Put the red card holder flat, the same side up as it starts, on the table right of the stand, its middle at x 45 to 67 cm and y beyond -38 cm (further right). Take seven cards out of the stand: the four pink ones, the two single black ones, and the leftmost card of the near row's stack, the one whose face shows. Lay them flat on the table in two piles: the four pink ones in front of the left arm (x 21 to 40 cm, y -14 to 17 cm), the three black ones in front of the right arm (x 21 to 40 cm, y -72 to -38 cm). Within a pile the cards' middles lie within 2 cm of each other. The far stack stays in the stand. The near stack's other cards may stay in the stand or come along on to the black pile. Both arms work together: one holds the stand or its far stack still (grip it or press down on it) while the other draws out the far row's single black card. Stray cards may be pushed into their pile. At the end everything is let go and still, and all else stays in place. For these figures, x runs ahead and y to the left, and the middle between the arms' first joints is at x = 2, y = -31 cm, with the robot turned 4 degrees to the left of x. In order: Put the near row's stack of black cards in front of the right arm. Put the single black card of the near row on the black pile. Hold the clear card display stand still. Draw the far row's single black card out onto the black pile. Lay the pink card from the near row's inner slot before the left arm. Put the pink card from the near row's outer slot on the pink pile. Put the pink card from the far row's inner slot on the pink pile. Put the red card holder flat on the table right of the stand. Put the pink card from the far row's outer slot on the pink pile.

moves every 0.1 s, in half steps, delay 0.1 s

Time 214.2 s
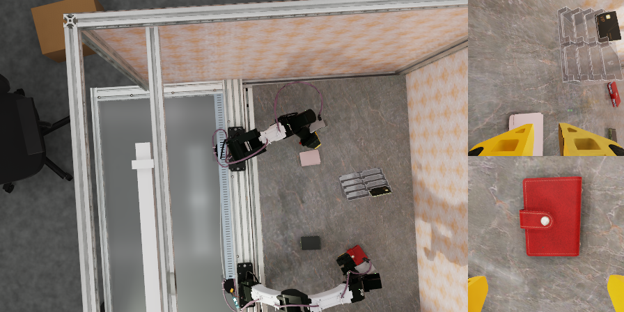C591 R640975128519597514557500418092 L604974261574552457512426433018

L481466500495508511500
L482484491495508511500
L486490492497506508500
L493488496
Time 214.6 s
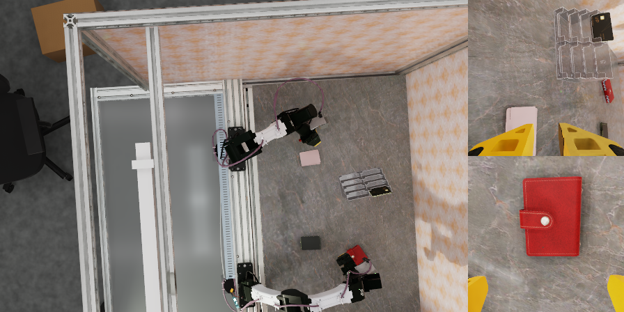C591 R640975128519597514557500418092 L602969263571554455514426435018

L497486498
L498484499
L498484499
L500486500
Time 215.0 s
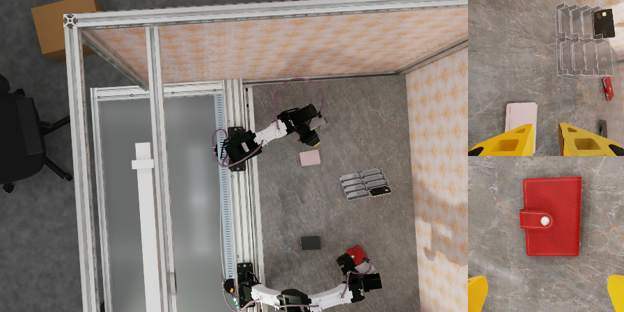C591 R640975128519597514557500418092 L602969262570555454515426435018

L498490499
L499496497
hold
hold
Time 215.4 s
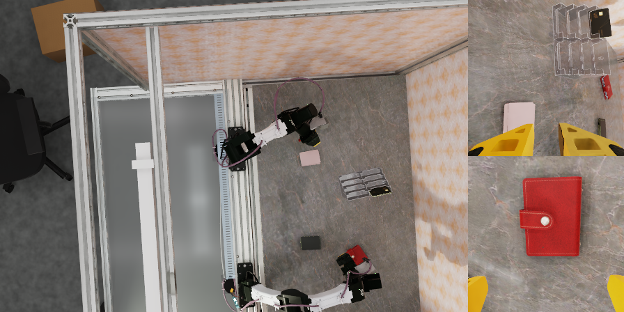C591 R640975128519597514557500418092 L601968262570555453514426434018

hold
hold
hold
hold
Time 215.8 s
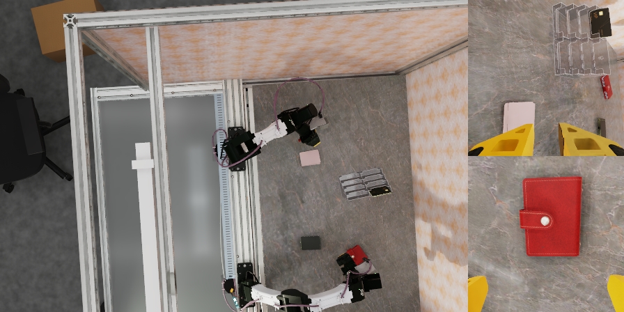C591 R640975128519597514557500418092 L601968262569555453514426434018

hold
hold
hold
hold
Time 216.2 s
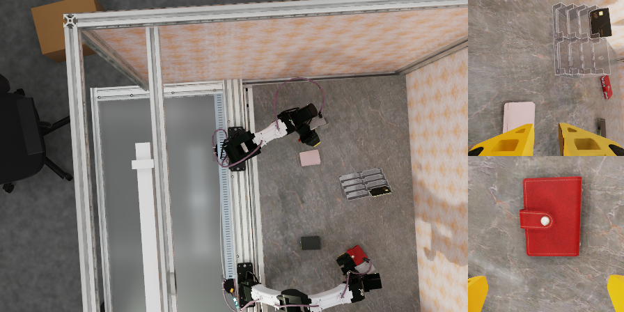C591 R640975128519597514557500418092 L601968262569555453514426434018

hold
hold
hold
hold
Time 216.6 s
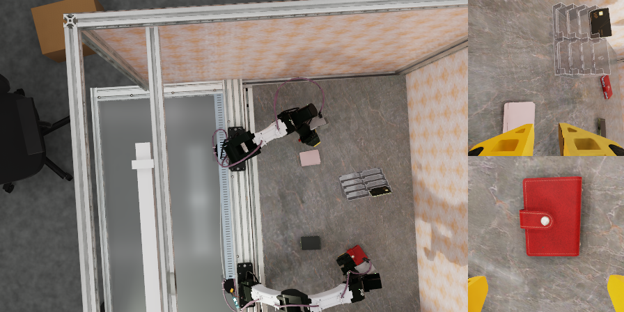C591 R640975128519597514557500418092 L601968262569555453514426434018

done
